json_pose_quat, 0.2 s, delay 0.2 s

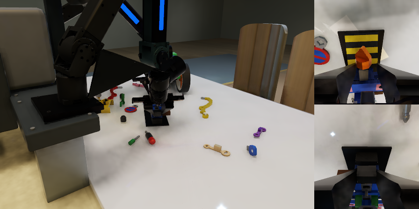R 307 -148 50, 27 43 -86, -85 53 -1, 26. L 399 -10 54, -11 -30 -95, 85 -53 7, 35. Camera -146 -737 383, 56 74 -37, 79 -61 0
{"right": {"position": [0.307, -0.148, 0.050], "rotation": [0.230, -0.470, 0.843, 0.124], "gripper": 0.026}, "left": {"position": [0.399, -0.010, 0.054], "rotation": [0.106, 0.866, 0.474, -0.120], "gripper": 0.035}}

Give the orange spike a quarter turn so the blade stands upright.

{"right": {"gripper": 0.014}, "left": {"position": [0.403, 0.007, 0.052], "rotation": [0.063, 0.867, 0.484, -0.104]}}
